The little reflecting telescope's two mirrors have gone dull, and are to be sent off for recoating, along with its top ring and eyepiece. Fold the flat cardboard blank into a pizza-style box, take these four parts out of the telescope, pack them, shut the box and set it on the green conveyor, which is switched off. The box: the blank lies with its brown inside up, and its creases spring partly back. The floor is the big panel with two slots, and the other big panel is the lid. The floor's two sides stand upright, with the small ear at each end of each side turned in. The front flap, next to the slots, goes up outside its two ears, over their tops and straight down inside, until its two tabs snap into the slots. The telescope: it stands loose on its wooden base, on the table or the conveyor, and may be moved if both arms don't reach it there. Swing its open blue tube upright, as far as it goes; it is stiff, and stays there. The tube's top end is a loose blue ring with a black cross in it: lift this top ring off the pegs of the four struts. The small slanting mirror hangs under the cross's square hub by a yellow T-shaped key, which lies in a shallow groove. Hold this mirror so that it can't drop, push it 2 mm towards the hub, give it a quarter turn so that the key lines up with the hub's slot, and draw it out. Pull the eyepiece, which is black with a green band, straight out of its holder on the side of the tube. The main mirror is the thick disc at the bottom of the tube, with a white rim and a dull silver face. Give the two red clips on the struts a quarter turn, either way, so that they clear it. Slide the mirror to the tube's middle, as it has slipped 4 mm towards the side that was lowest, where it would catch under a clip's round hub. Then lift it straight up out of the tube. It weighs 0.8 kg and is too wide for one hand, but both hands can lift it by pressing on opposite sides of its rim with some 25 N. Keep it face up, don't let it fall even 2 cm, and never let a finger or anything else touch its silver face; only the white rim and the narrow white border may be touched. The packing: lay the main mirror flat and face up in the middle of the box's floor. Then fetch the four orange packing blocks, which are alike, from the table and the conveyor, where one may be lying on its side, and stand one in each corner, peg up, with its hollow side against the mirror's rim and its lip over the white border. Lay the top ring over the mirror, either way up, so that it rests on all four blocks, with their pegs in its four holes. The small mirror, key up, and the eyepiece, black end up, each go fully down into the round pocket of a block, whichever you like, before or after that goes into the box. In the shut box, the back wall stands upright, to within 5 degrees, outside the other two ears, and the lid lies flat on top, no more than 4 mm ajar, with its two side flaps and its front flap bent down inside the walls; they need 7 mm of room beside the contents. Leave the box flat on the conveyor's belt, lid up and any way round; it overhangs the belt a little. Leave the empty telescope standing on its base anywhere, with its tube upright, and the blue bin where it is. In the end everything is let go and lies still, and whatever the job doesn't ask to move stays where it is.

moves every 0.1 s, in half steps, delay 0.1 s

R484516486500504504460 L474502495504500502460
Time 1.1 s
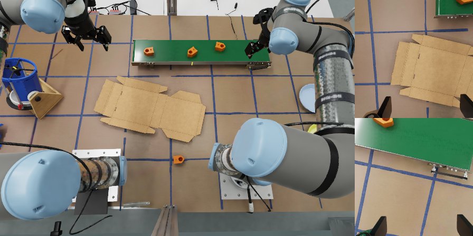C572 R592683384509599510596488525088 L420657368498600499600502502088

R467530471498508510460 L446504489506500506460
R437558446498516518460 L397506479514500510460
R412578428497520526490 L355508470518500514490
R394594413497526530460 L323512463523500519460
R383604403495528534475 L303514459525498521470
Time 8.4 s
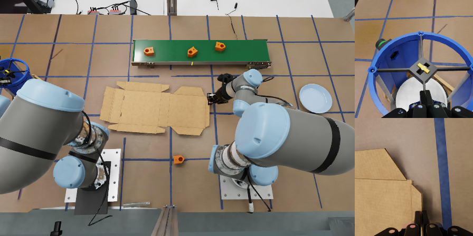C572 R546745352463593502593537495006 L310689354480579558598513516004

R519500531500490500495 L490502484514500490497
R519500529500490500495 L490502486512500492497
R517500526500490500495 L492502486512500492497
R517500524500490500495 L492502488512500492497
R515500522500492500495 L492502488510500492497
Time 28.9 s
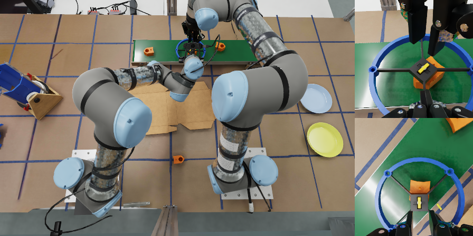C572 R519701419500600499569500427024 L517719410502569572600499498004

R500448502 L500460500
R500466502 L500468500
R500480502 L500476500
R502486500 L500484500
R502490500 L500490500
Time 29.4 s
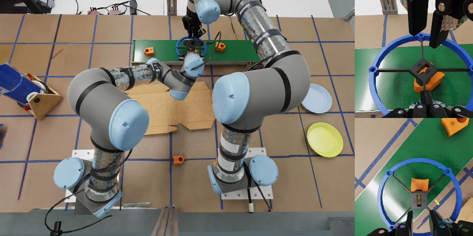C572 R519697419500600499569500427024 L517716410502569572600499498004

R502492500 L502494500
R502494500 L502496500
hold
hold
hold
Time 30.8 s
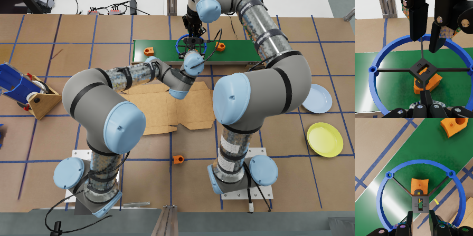C572 R519696419500600500569500427024 L517711407504569572600499496004

L494492430500514500497
L493498408500518500497
L488504366500526500497
L485510330500534500497
L485524304500540500497
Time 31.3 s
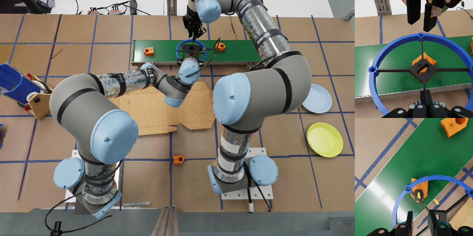C572 R519696419500600500569500427024 L516710394511569571599499487004

L488538288500546500497
L496562290500548500497
L504582298500548500497
L509602308500548500497
L515616316500548500497
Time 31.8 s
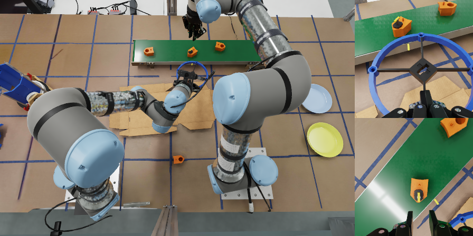C572 R519696419500600500569500427024 L516719363527569567593498464004

L514612340500542500497
L514602362500538500497
L509574404500526500497
L506548438500518500497
L503526466500510500497
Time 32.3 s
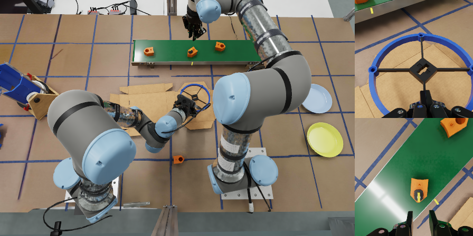C572 R519696419500600500569500427024 L518733343540569561585498447004

L500514482
L500508492
L500504496
L500504498
hold
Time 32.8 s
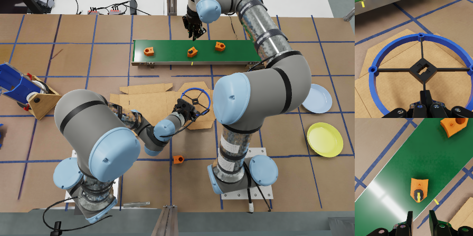C572 R519696419500600500569500427024 L518735341541569560583498445004

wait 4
L500518500
L500538500
L502556500502502500497
L502566500
L502562500
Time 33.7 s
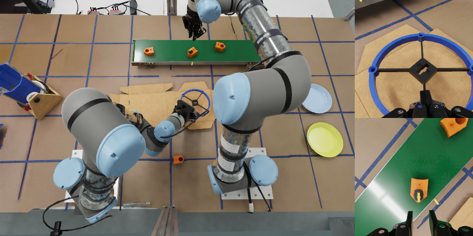C572 R519696419500600500569500427024 L518741340541569560583499444004

L502554500
L500538500
L500522502
L500512502
L500506502
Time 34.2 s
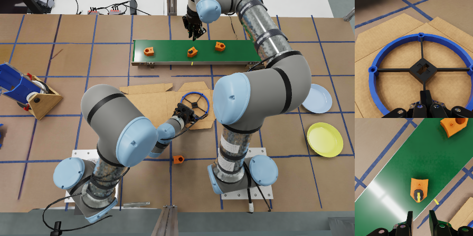C572 R519696419500600500569500427024 L518747340542569560583499444003

hold
hold
hold
hold
hold
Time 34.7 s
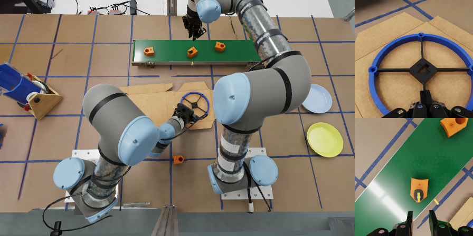C572 R519696419500600500569500427024 L518747340542569560583499444003

L500498500500500500525
L500498500500500500525
L500498500500500500525
L500498500500500500525
L500500500500500500515
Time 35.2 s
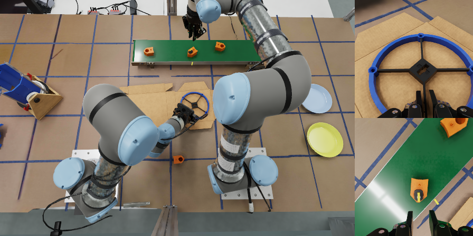C572 R519696419500600500569500427024 L518747340542569560583499444029

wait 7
L488482484
L479466469
L463446457
L453434451498500502500
L439430464494500504500
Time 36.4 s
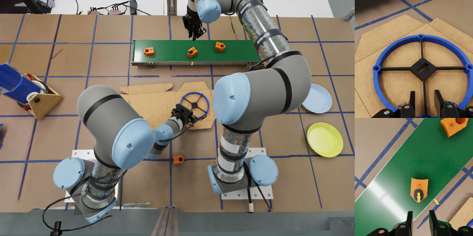C572 R519696419500600500569500427024 L515742337542568560583499444029

L429432480492500506500
L404432513488502510500
L383430541484502512500
L352422568478502515500
L328412587473502519500
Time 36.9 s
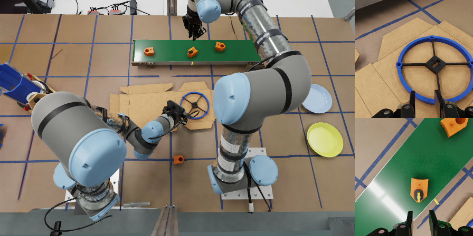C572 R519696419500600500569500427024 L499730340538575555582499443029

L309404601469504521500
L297400606467504523500
L287398602467504523500
L281396598469502521500
L272400584474502517500
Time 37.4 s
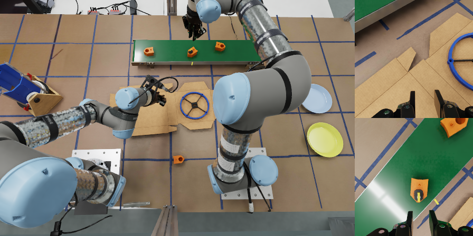C572 R519696419500600500569500427024 L472717355530586542582500442029

L266402572478502515500
L258408553484502512500
L253414539488502508500
L249424519492502504500
L246430505498500500500
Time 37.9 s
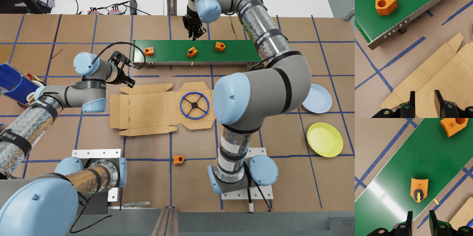C572 R519696419500600500569500427024 L436703365524591533581500441029

L244436489
L244442479504500496500
L245444473508500494500
L245446469508500494500
L245446469510500494500
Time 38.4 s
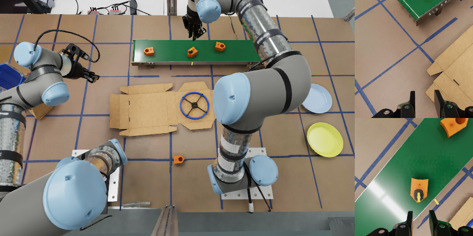C572 R519696419500600500569500427024 L397695363525591534581500441029

L243446467510500494500
L243446467510500494500
L243448467510500492500
L243448467510500492500
L241448467510500492500
